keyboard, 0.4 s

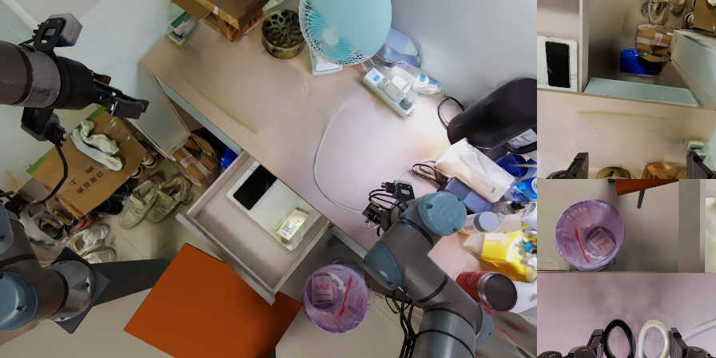R 301 827 62, 0 100 0, -76 -1 65, 61. L -273 528 294, 25 89 38, -83 0 56, 88. Camera 874, 0 97 23, 100 0 0

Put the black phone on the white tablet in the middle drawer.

R> x40 L> a75 r43 s32 q1
